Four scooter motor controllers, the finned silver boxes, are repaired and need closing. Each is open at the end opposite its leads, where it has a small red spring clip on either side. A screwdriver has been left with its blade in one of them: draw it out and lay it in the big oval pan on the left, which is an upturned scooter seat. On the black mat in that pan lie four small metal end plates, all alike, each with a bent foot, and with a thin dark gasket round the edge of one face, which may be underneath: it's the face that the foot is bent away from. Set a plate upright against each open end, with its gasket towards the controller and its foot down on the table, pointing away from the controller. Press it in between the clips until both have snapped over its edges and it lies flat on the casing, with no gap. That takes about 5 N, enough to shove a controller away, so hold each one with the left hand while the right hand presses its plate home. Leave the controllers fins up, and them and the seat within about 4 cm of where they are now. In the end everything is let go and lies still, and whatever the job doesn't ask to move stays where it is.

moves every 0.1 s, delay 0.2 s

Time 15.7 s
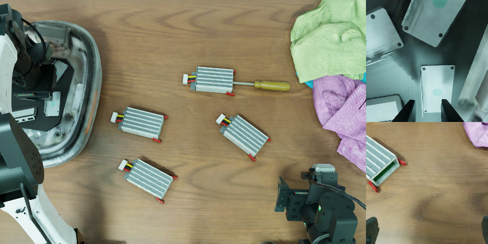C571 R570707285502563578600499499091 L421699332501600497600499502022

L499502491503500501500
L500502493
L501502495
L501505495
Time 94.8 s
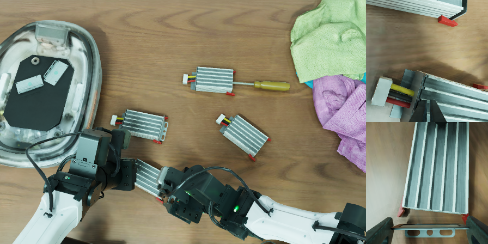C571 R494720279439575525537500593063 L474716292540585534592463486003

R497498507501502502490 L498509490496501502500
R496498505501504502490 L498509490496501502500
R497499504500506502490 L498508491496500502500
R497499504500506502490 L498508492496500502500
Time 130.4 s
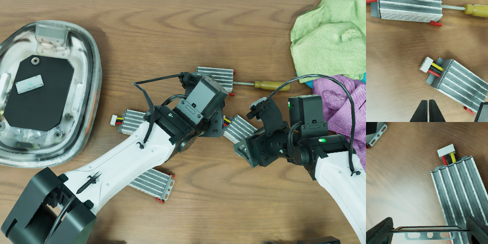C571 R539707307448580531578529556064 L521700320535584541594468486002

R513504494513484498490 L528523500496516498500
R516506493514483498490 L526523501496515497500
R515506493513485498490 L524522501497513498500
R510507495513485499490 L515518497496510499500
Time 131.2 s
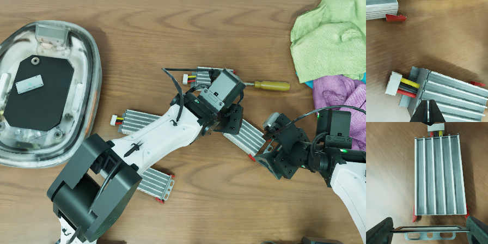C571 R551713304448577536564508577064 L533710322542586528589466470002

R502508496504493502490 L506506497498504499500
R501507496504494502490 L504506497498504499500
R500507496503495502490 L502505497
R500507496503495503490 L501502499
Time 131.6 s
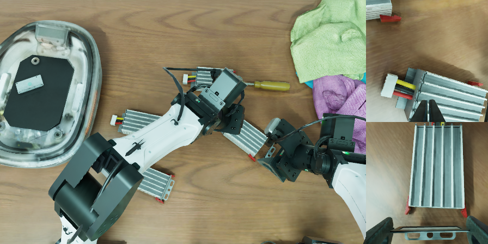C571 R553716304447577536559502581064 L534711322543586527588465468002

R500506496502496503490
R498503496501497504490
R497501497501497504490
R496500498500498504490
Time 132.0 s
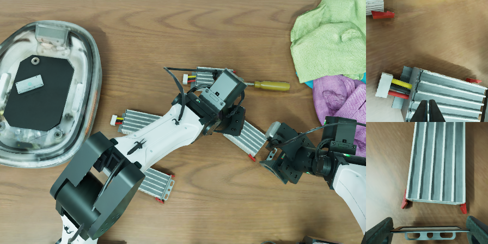C571 R555718303447577537556499583064 L535711321545586525587464466002

R496500498500499504490
R496500498500499504490
R496500498500499504490
R497501498499499504490
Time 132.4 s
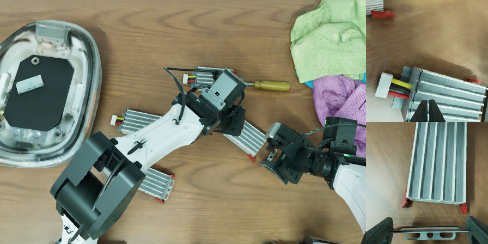C571 R555718303447576537555498583064 L535711321545586525587464466002

R498500499
hold
hold
hold
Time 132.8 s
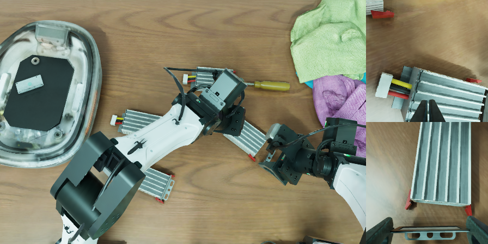C571 R554718303444575536555501584064 L535711321545586525587464466002

hold
hold
R502501502 L499505501500498500500
R502503503501501500490 L499509501
R502504504 L497516499499497502500
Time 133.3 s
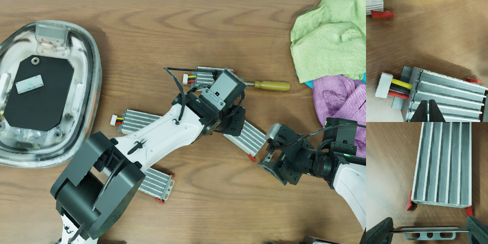C571 R554718302444575536554501584064 L535711321545586525587464466002

R502504504501502501490 L493523497497497503500
R501504501 L490525494496497504500
R500503499 L489523491495498505500
R498502499 L491516492496498504500
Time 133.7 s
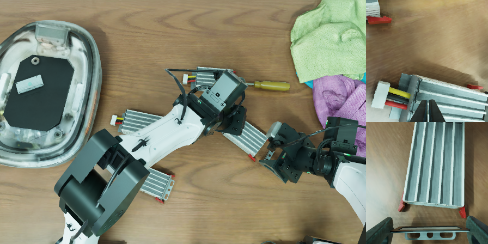C571 R554719304444574538555499583064 L536714322546585526587464466002

R497502500 L492512494497498503500
R495502501 L491512494497498503500
R494502502 L491512494497498503500
R492503502 L492512494497498503500
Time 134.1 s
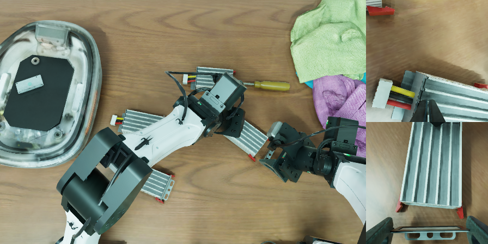C571 R555719305444573539556499583064 L536716321545586525587464466002

R490503502 L492512494497498503500
R493503502 L492511494497498503500
R497503503 L492511494497499504500
R499503503 L492511494497499504500
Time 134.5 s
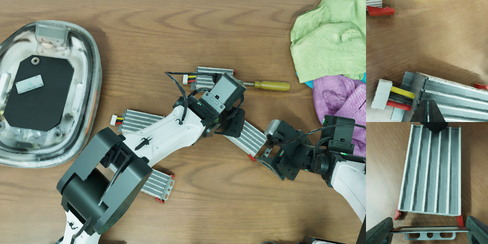C571 R553719306443573539556499583064 L536716322545586525587464467002

R499501504500502499490 L493510495498499503500
R498500505500504499490 L493509496498499503500
R496500503499505499490 L493509495498499503500
R496501502499505499490 L494509495498500503500
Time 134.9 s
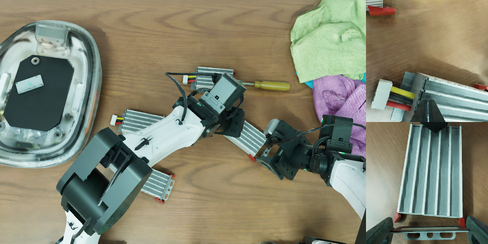C571 R553720306443573539557500582064 L536716322545585525587463468002

R498500501500505499490 L494509495498500503500
R499500501500504498490 L494509496498500503500
R499499501500502498490 L493509496498500503500
L494509495498500503500
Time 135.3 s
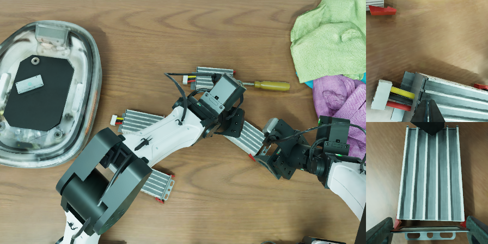C571 R552720307444572540559501580064 L536716322545585526587463468002

L494509495498500503500
L494509495498500503500
L494509495498500503500
L494509495498500503500
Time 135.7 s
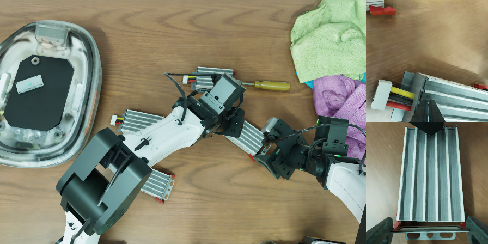C571 R552720307445573541560501580064 L536716322546585526587463468002

L494509495498500503500
L494509495498500503500
L494509495498500504500
L493509495498500504500
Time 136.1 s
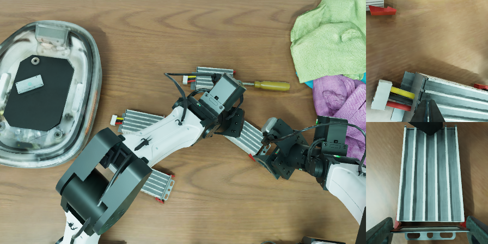C571 R552720307446573541561501579064 L536716322546585526587463468002

L493509496498500503500
L494509496498500503500
L496508493498501503500
L498507491498502502500
L498507492497501502500
R497500502501500501490 L498507491497502502500
R495501503502499502490 L499507491497502502500
R494501504501499503490 L499507491497502502500
R492501503501499504490 L499507491497502502500
R493501502500499504490 L499507491497502502500
R494502499498499504490 L499507491497502501500
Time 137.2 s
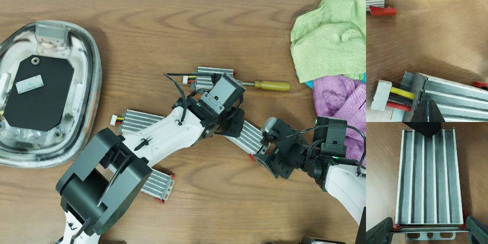C571 R551720308446572543561498579064 L536716322546585526587463468002

R495502499498499504490 L499506491498502501500
R495502499498499504490 L499506491498502502500
R495502499498499504490 L499507492497502502500
R495502499498499503490 L500506492497502501500
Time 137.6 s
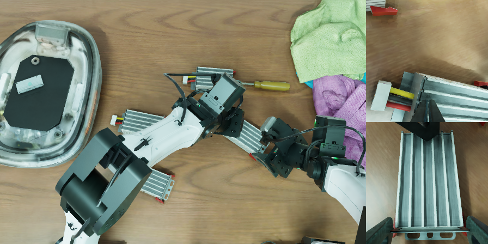C571 R551720309446572544561497579064 L535716322545585526587463468002

R496502499498499503490 L500506492498502501500
R496502499498499503490 L500506492497502501500
R496502499498499503490 L500506491497502501500
R496501499498499503490 L501506492497502501500
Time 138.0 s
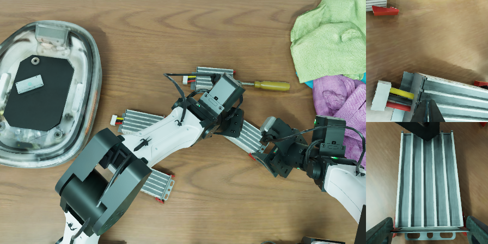C571 R551720309445571544560498580064 L535716322545585526588464468002

R496502499498499502490 L501506492497502501500
R496501499498499502490 L501506492497502501500
R496501499498499502490 L501506492497502501500
R496501499498499502490 L501506492497502501500
R496501499498499502490 L501506492497502501500
R497501499498499502490 L501506492497502501500
R497501499498499502490 L501506492497502501500
R497501499498499502490 L501506492497502501500
R495501500498498503507 L501506491497502501500
R493501500497496504500 L500507491497502501500
R491502501497495504500 L500507490497502501500
R491501501498494504500 L500507490497502501500
R492501500498496503500 L501507490497503501500
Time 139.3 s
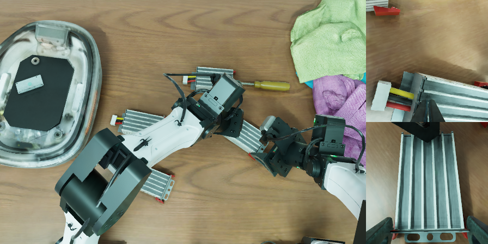C571 R550720309444571542560500580064 L535716322544585527588464468002

R493501498498498503500 L502507490497503501500
R493501497498501502500 L503507490497503500500
R493501497498502503500 L503507490497503500500
R493502496497503503500 L503507489496503500500
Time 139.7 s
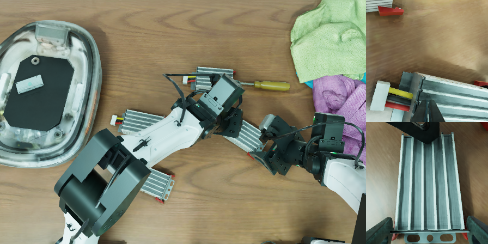C571 R549720310442570541559501581064 L534716322544586528588465469002

R494502495497503502500 L504507489496503500500
R495502495497503502500 L505507488496504500500
R496502495497502501500 L505507488496504499500
R497502495496501501520 L505507488495504499500
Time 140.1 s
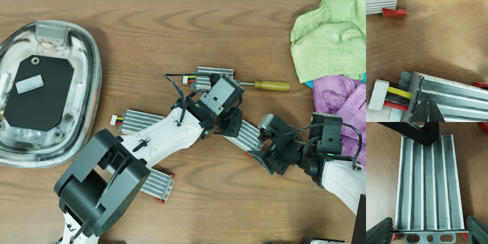C571 R548720310442569543560501580064 L534716322543586529589466469002

R497502495497501501520 L505507487495504499500
R499502496498501501511 L505506488495504499500
R502502497 L505507488495504499500
R502501498 L505506488496504499500
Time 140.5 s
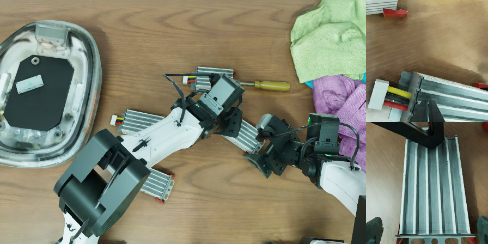C571 R547720310441569542560503580083 L534716322543586529589466469002

R502500499 L505507488495504499500
R502500499 L505507488495504499500
R502500500 L505507488495504499500
R508498498499500497500 L507502492497503497500
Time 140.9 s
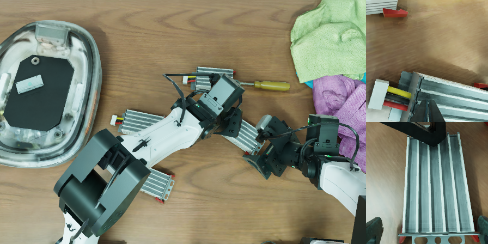C571 R547721309441569541561505579083 L534716322543586529589466469002

R513497495498499495500 L509498497499503496500
R516494497499498493500 L509496498500503496505
R517493503501498493500 L508495499500502497500
R517492506503498493500 L508494500501501497500
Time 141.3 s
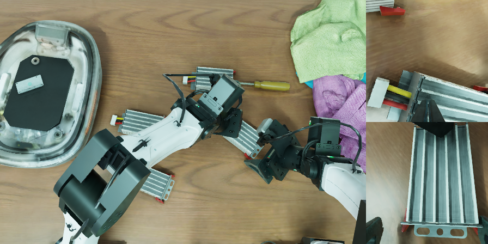C571 R548721305441572537560508579083 L534716322544586528588465469002

R516492508504498493500 L508493501501501497500
R514491511506499493500 L508492502502501497500
R512490515507499494500 L508489502502501497500
R510491514506499495500 L508486502502501497500
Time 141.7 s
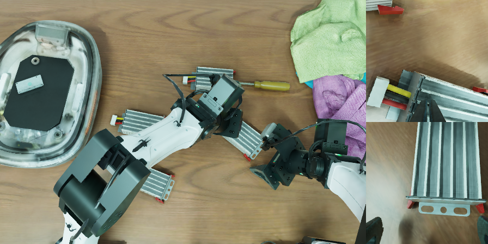C571 R551722302443575532559511580083 L534716322544586527588465468003

R509492513505500495500 L509483502502501497500
R508492514505500496500 L509483503502501496500
R508492514505500496500 L510483503502501496500
R507492514505500497500 L510483503502502496500
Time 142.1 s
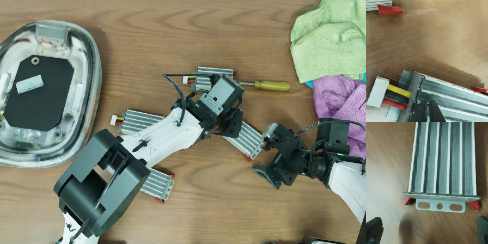C571 R552721302444576533559509580083 L534716322544586527588465468003

R506494510503500497500 L510482503502502496500
R503497505 L510483503502501496500
R502499503 L510483504502501496500
L510483504503501496500
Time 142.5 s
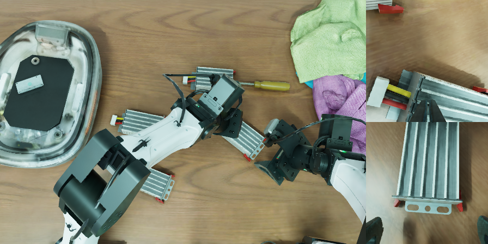C571 R553719305446576535559504581083 L534716321544586527588465469003

L510483505503501496500
L509485505503501496500
L507485507504500496500
L505488506503500497500
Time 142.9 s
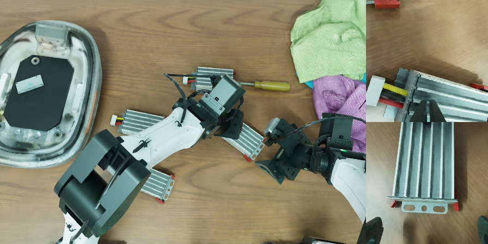C571 R554719305447577535559504581083 L535716320544586525588465468003

L503489506503500497500
L503490505503500498500
L501492504
L500494503
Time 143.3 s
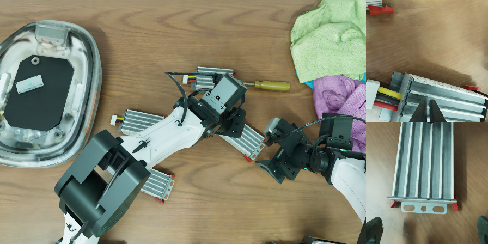C571 R554719305447577536559503581083 L536714321545585526587464467003

L500496502
L499498502
hold
hold
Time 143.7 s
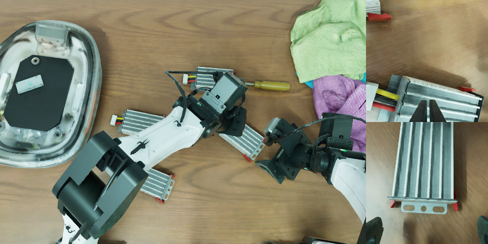C571 R554719305447577536559503581083 L536713321546585527587463467003

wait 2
L499493501
L499487501
L500483501
L500485500
L502493503503504502500
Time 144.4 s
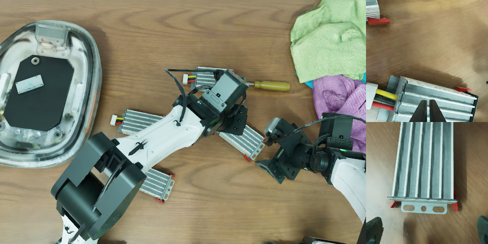C571 R554719305447577536559503581083 L537710322547584527587463467003

L504500506505508504500
L507504510509514508500
L510509514511518511500
L511518515512521513500
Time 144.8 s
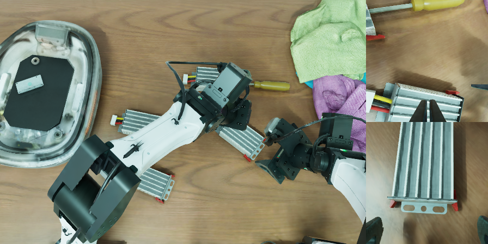C571 R554719305447577536559503581083 L539703324549582530585463462003

L511526514512522516500
L510528513512522517540
L511525514513523516540
L512524513514523516526
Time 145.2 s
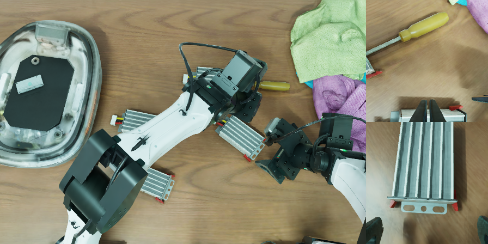C571 R554719305447577536559503581083 L544701331549580533578476442013

L513524513514524517508
L513526512513523517500
L514527512513523517500
L513527512513523518500
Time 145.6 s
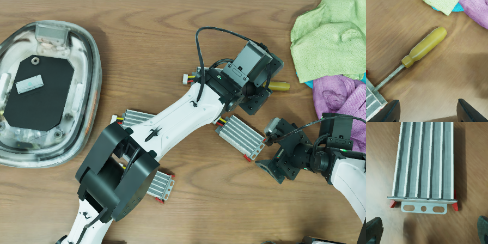C571 R554719305447577536559503581083 L548701337549579537565495425050

L514528512513523518500
L514528513513523518500
L514528513513523518500
L514530513512523519500
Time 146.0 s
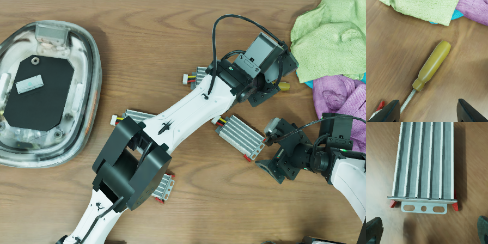C571 R554719305447577535559503581083 L553701343548578540548515414050

L513531511511522519500
L509532506508517515500
L506536502505514513500
L505538501502512512500
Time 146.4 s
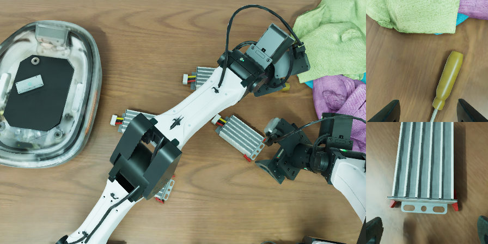C571 R554719305447577535559504581083 L558701350546578543527534410050

L505539501501510511500
L504540499500509511500
L502540498499508511500
L503538498499507510500
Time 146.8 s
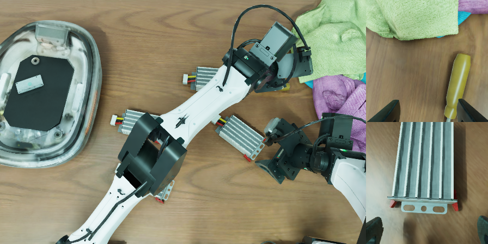C571 R554719305447577535559504581083 L560703352546578543515541410050

L502535497499505508500
L502534497499505508500
L503532497499506508500
L502532496498505508500
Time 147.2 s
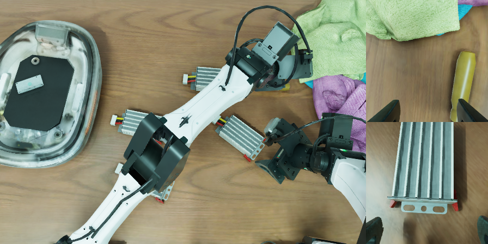C571 R554719305447577535559504581083 L561705354544578544509545411050

L501534494497504507500
L500533493497503506500
L500533493496502506500
L500533492496502506500
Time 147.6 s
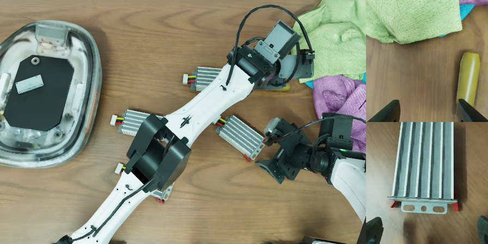C571 R554719305447577535559504581083 L561705355544578544505547412050

L500533493496502505500
L500529493496502505500
L498521495497501504500
L498513497498500502500
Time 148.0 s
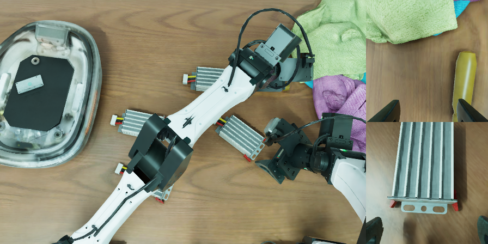C571 R554719305447577535559504581083 L562709354543580543503546411050

L499504499
L499502499
hold
hold
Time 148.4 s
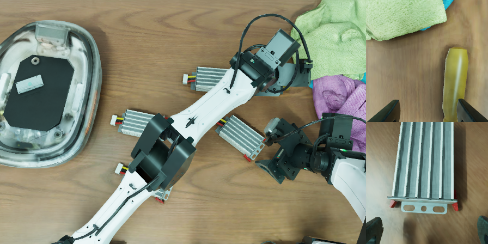C571 R554719305447577535559504581083 L561713353541582541501544410050

L500498500
L500497500
L500496501
L500494501
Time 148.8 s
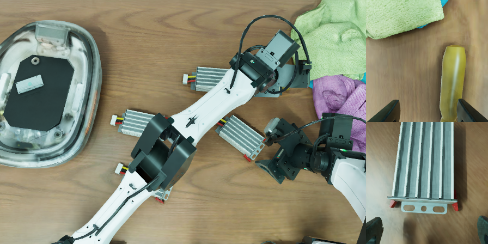C571 R554719305447577535559504581083 L561715353540582540501544410050

L501492501
L501492501
L504498500500499498500
L506504498498498498500
L507511497497498498500
L507516497497497498500
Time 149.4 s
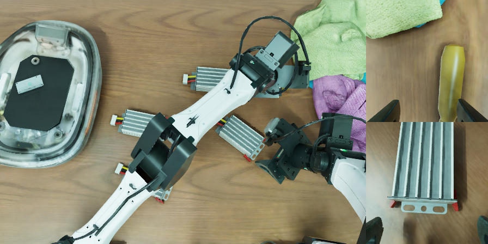C571 R554719305447577535559504581083 L561715353540582540501544410050

L507520497496498498500
L505524497496498499500
L503528497495498500500
L503527496495498501500
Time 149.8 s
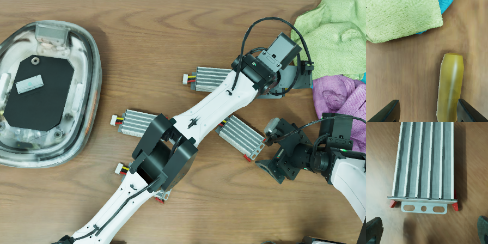C571 R554719305447577535559504581083 L563715352542581541503543410050

L502526496496499501500
L503523497496499501500
L502520498497500501500
L502519499
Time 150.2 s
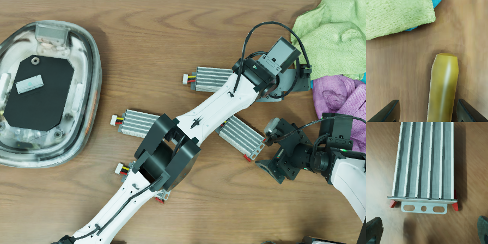C571 R554719305447577535559504581083 L563720352541582539504541409050

L501517498
L501513499
L501511499
L501511499
